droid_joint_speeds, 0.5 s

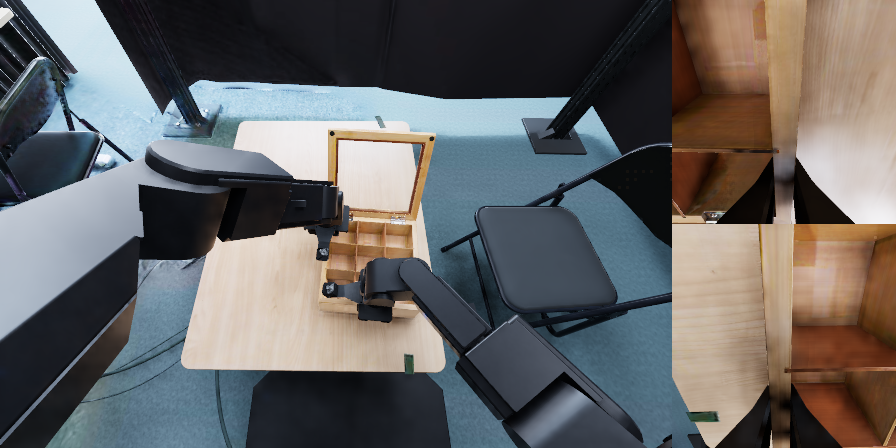R joints -10 6 36 -73 5 52 68, 397 -42 61, 1 3 -100, 100 -7 1, 12. L joints 55 -2 -113 42 -64 -33 32, 583 57 63, 10 -2 -99, 7 100 -1, 12. Torso joints 40. Base. Camera 219 27 735, 50 1 -87, 1 -100 -1

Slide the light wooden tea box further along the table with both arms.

[0.01, 0.00, 0.00, 0.00, 0.00, 0.00, 0.00, 0.91, 0.00, 0.00, 0.01, 0.00, 0.00, 0.00, 0.00, 0.92, 0.000, 0.001, 0.049, -0.006]
